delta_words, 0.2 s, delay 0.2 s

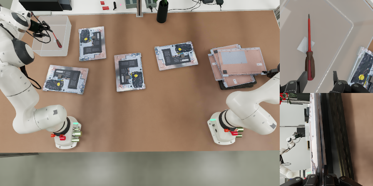R 896 1130 517, -94 25 21, 25 97 -5, 9. L -713 1082 838, 36 90 24, 75 -43 50, 49. Camera 1221, -1 95 31, 100 1 0

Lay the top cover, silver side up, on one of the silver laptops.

R right 2 up 27 tipaway 2 tipleft 8 close 9 L right 0 close 1
